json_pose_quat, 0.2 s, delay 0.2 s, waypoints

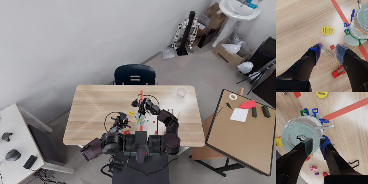R 320 0 149, 6 15 -99, 92 -39 0, 11. L 262 134 174, 74 -25 -63, -40 -91 -11, 26. Camera -195 22 1337, 51 1 -86, 2 -100 0
{"right": {"position": [0.320, 0.000, 0.149], "rotation": [0.043, -0.832, -0.550, -0.067], "gripper": 0.011}, "left": {"position": [0.262, 0.134, 0.174], "rotation": [0.040, 0.878, -0.207, 0.429], "gripper": 0.026}}

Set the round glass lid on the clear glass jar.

{"right": {"position": [0.323, -0.003, 0.142], "rotation": [0.040, -0.834, -0.547, -0.067], "gripper": 0.000}, "left": {"position": [0.263, 0.153, 0.181], "rotation": [0.038, 0.911, -0.187, 0.366]}}
